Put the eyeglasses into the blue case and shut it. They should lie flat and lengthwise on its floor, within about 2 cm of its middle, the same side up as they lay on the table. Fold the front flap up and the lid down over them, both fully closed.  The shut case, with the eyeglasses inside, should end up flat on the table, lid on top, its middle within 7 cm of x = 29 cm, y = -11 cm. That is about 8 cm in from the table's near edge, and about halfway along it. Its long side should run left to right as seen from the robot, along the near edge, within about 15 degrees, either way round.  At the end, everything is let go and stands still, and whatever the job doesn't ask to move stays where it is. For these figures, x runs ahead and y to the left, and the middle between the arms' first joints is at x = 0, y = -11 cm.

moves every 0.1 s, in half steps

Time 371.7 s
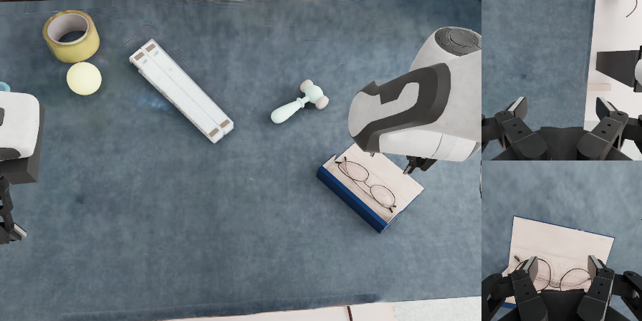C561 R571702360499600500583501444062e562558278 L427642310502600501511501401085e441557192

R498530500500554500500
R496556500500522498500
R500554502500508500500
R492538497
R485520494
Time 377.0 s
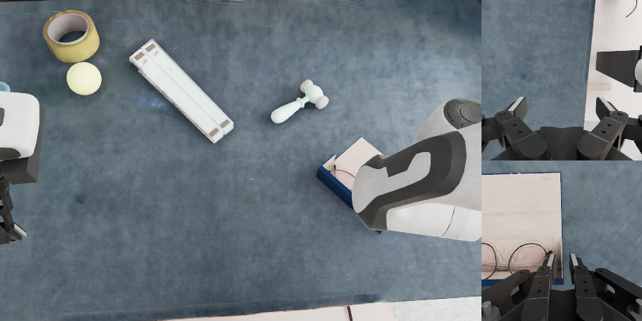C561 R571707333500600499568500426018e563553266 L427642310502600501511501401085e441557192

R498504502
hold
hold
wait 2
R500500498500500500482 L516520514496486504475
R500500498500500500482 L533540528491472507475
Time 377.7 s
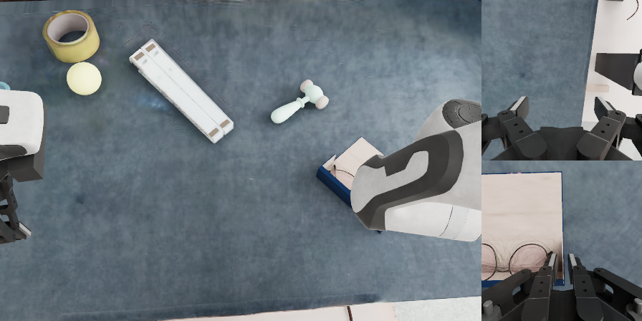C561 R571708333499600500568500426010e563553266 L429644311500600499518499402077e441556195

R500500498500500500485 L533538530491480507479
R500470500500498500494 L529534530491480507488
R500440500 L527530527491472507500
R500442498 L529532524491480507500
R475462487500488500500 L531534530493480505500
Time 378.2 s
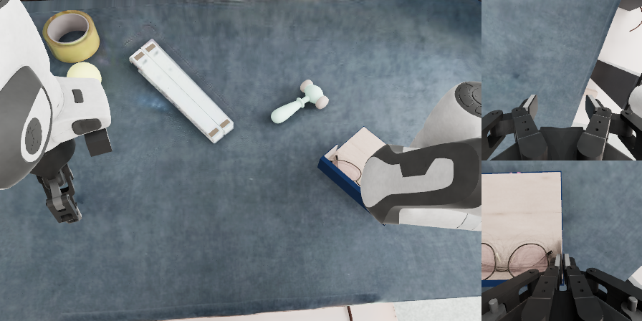C561 R570698333499600500570501428003e564550255 L437654318495599490538493408060e443551212

R452482478500476498497 L525530527493474507500
R450478480500480498497 L527530523491480507500
R452482478500480500497 L531538530491480507500
R450498476500472500497 L527536531491472507500
R448506480500478500497 L525532525493478507500
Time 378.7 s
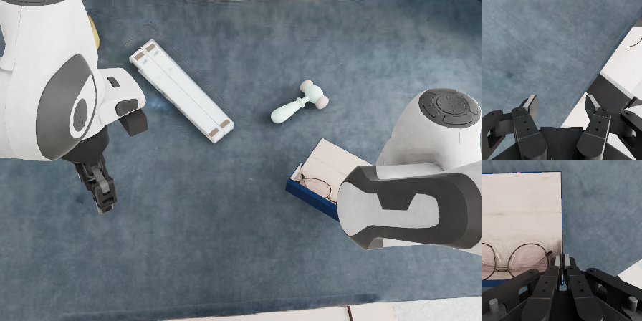C561 R557695327500600499584500446003e563549247 L444663324493598481558489419060e442549227

R446500482502478500497 L531534528491480507500
R446496482500474500497 L529532528491474509500
R448500480500478500497 L525532525491478507500
R444500479500478500497 L527536529491480507500
R446500484500474500497 L527532527491476509500
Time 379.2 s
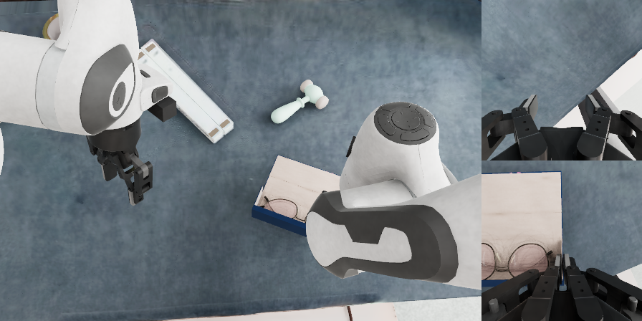C561 R544695322500600500594500466003e562549245 L451671330492596472574487434060e441551245

R444500483500476500497 L529530526491480507500
R442500481500478502497 L533534528491478507500
R442500483500474502497 L527534527491474507500
R441500485500478500497 L527532525491480507500
R439500485500478500497 L531534528491480507500
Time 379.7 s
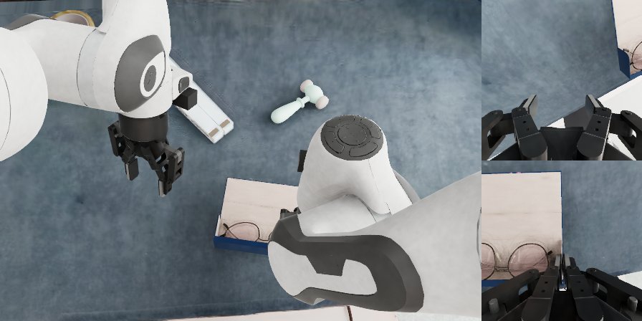C561 R528695317500600499599500488003e560549244 L459681337493593463587487452060e439557262

R439500487500474500497 L531532526491476509500
R441500485500476500497 L529530526491478507500
R443502485500480500497 L532540532491476507500
R447502488500478500497 L534542534489470509500
R459502491500484500497 L529530526491480507500
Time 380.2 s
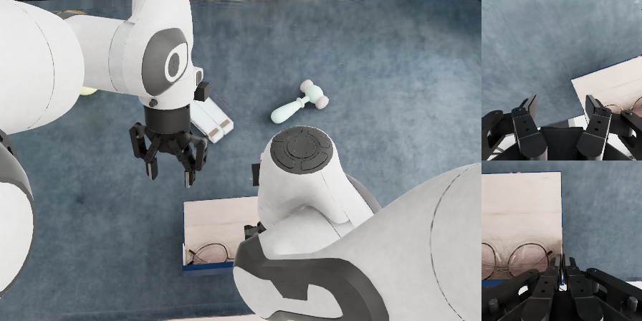C561 R514695313500600500600500510003e557549245 L468690343496589454596490474060e440567277

R482500498 L529532526491480507500
R504500502 L531532528491472509500
R504500502 L529530526491480505500
L531538528491480505500
L535534528491472509500
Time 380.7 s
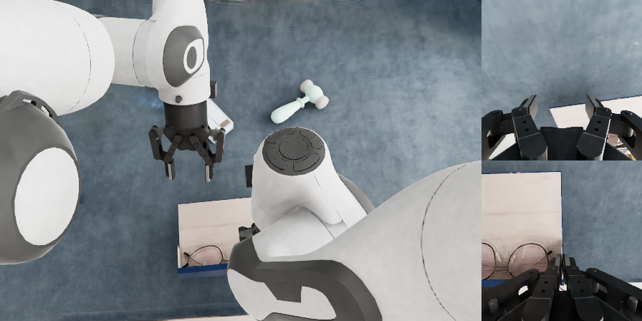C561 R513695313500600500599500510003e557549246 L475698349501585447600496495060e442577288

L529528526491480505500
L529536507494486503500
L527530493495486505500
L529530489496486504500
L523526495496492502500
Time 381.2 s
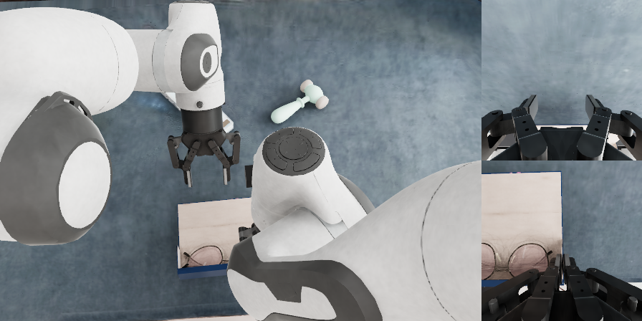C561 R513695313500600500599500511003e557549246 L483707350505582443600500509060e445585294

L511516493
L505506489
L510508483
L510510485
L507508489
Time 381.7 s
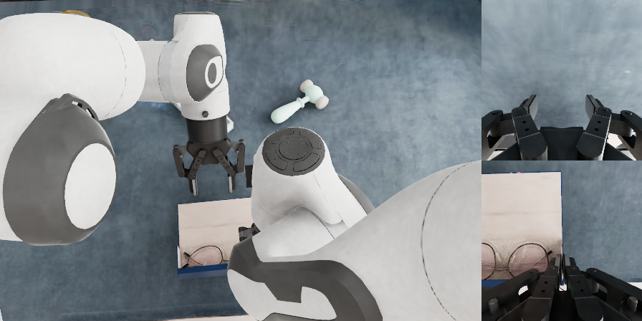C561 R513695313500600500599500511003e557549246 L485710347506582442600500509060e446586294

L505504489
L508504487
L507506489
L505504495
hold
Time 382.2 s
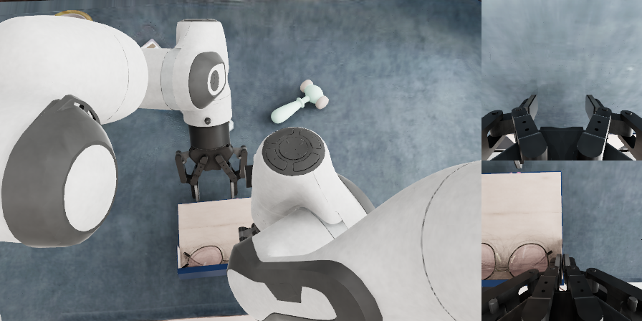C561 R513695313500600500599500511003e557549246 L486711345506582442600500509060e446585293

hold
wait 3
R500502500 L502502480
L504502462
R500510500 L505502458
R500518500 L503500470
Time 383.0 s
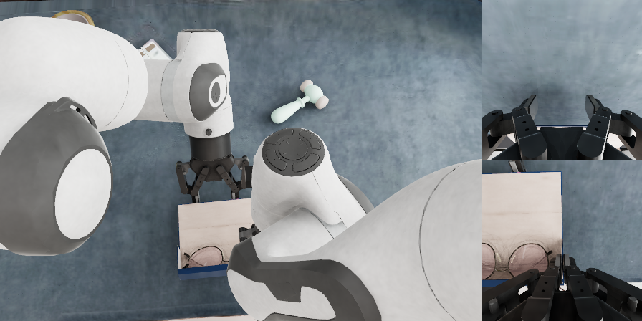C561 R513696313500600499599500511003e556550247 L486711338506582442600500510060e446581291

R498532502 L502498482
R498536502 L502496484
R498524504 L501496488
R500518502 L501496492
R500514502 L501498492
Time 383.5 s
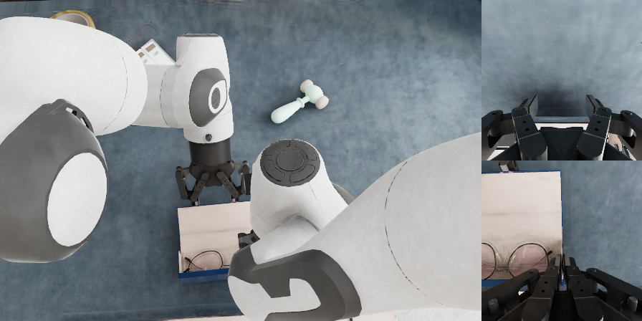C561 R513702313500600500599500511003e552551253 L487710336506582443600500510060e446579289

R502520502 L503496490
R502520502 L503496492
R500510504 L502498496
R500508502 L500498496
R500512502 L501496494
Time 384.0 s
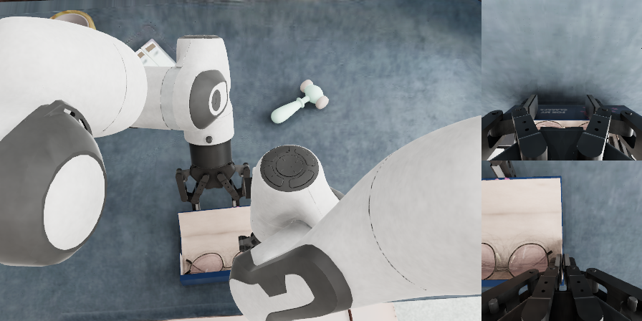C561 R513705313500600500599500511003e550552257 L487710334506582442600500510060e446578289

R500516500 L501494492
R500512502 L501496494
R500504502
hold
hold
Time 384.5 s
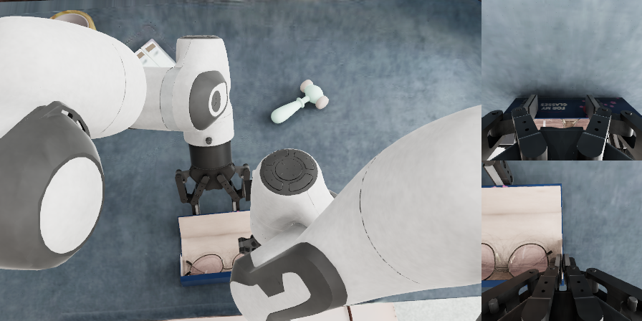C561 R513707313500600500599500511003e549552259 L487709333506582443600500510060e446577288

hold
R500500500500500500515 L501498494
R500500500500500500515 L501494490
R500500500500500500514 L502492484
R500500500500500500505 L502490484
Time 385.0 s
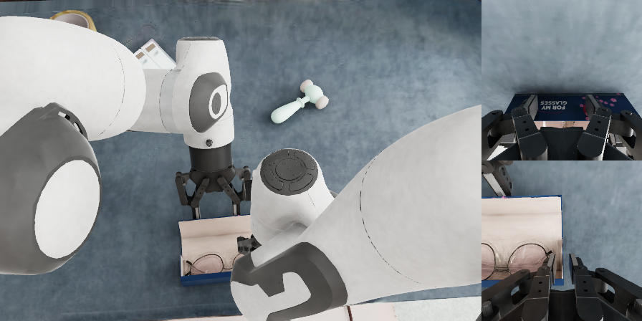C561 R513707313500600500599500510018e549552259 L487708331506582442600500510060e446576286

L502492482
L502492484
R500470500 L502488484
R502440500 L502482484
R502444498 L501486490
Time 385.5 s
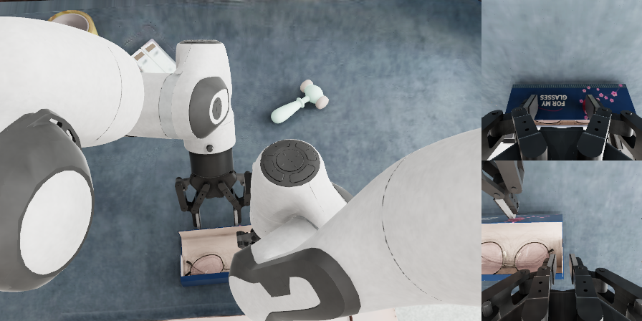C561 R513700314500600500599500510018e553551252 L488705328506582443600500510060e446573283

R522456501 L501488488
R539466507 L500488484
R549450514 L500486480
R553452512 L501484476
R557468509 L503488472
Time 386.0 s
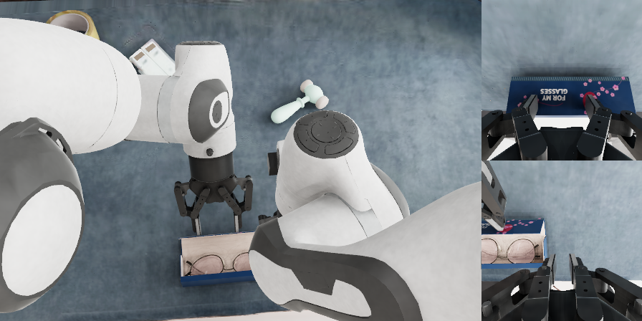C561 R523690316500600500599500510018e562549239 L488702323506582442600500510060e446569279

R565476514 L504490468
R565470516 L504494468
R563468513 L504498466
R561472513 L504502466
R557474513 L504502464
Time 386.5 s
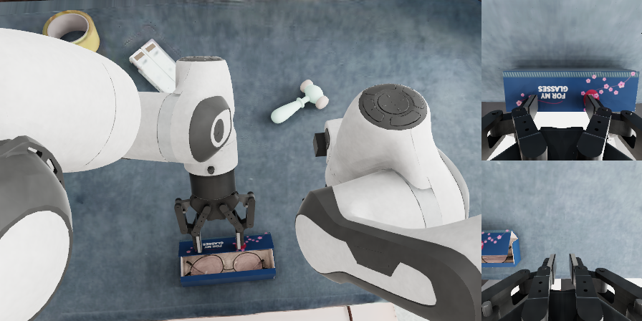C561 R539683321500600500599500510018e567550231 L489701315506581442600500510060e446565275

R553474512 L504502466
R532484506 L504506468
R510494501 L503510474
R494502497 L502514482
R496502498 L502516486
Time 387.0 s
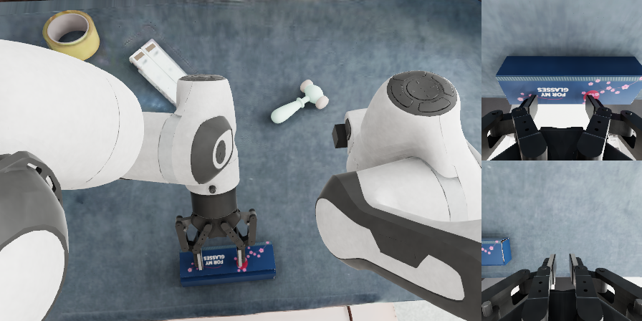C561 R545680322500600500599500510018e569550228 L489703308506582442600500510060e447564272

L501514494
L502512498
L502486502
L501460506
L500442518
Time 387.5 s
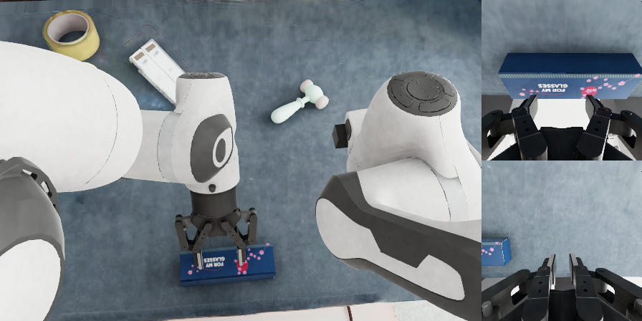C561 R545680322500600500599500510018e569550228 L490699309506582443600500510060e447563271

L497444524
L497464524
L496476518
L499482512
L497482510
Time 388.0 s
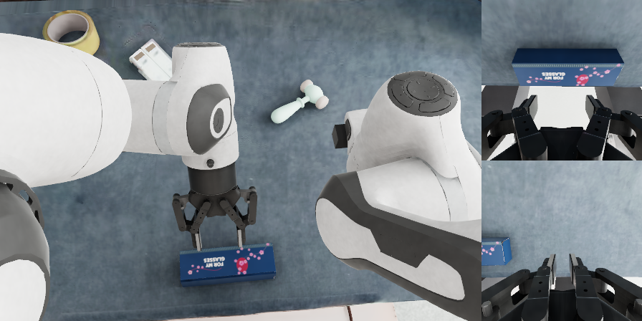C561 R545680322500600500599500510018e569550228 L490691313506582443599499510060e446561267

L495486507
L495484509
L497484510
L497486510
L497486508
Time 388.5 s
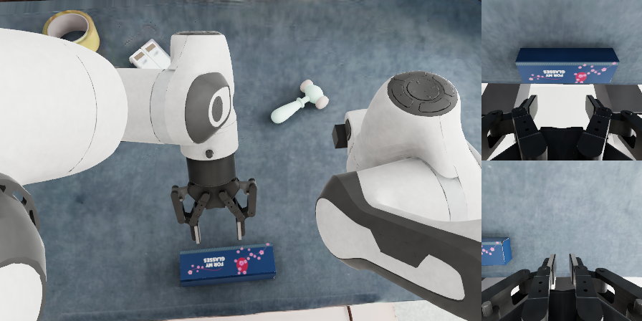C561 R545680322500600500599500510018e569550228 L489688315506582443599499510060e446560267

L497488508
L498492504
L498496502
hold
hold
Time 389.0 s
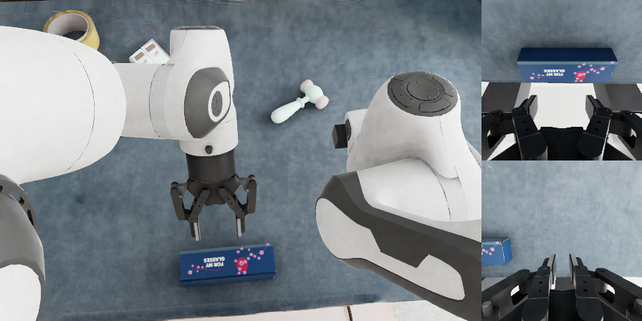C561 R545680322500600500599500510018e569550228 L489686316506582443599499510060e446560267

hold
hold
hold
hold
hold
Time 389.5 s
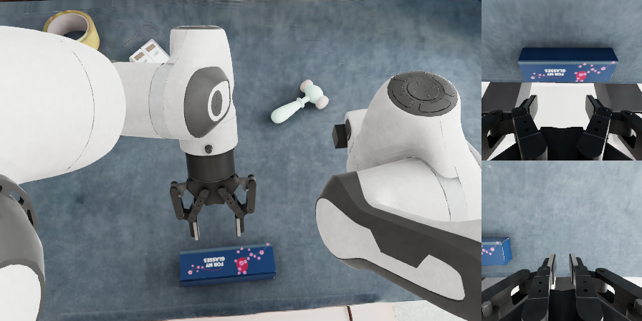C561 R545680322500600500599500510018e569550228 L489686316506582443600500510060e446560267

hold
hold
hold
hold
hold
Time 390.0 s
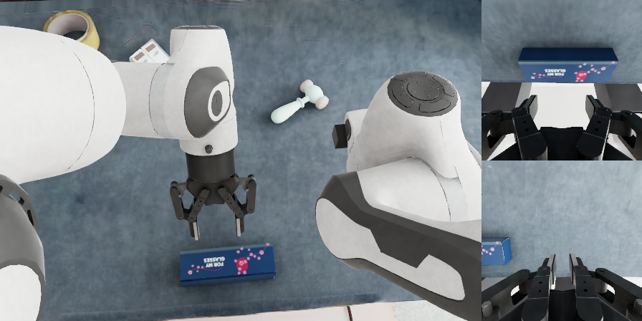C561 R545680322500600500599500510018e569550228 L489686316506582443600500510060e446560267

done
